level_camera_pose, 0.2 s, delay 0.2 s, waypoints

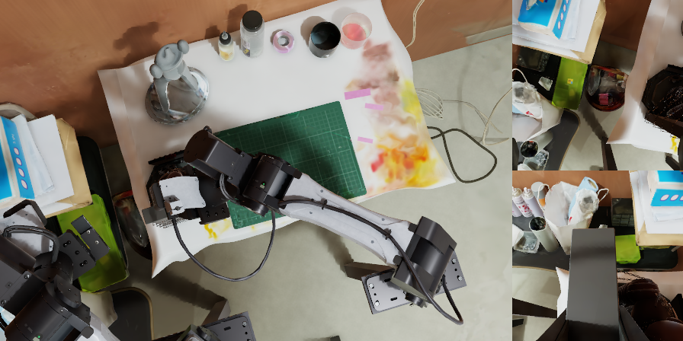R -137 946 75, -71 66 -25, -32 2 95, 27. L -304 836 7, -26 88 39, 83 -1 56, 98. Camera 1157, 1 99 15, 100 -1 0
R466737269429566475468502595027 L424709252474588539583499556098

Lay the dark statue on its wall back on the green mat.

R466726269428565475469502595000
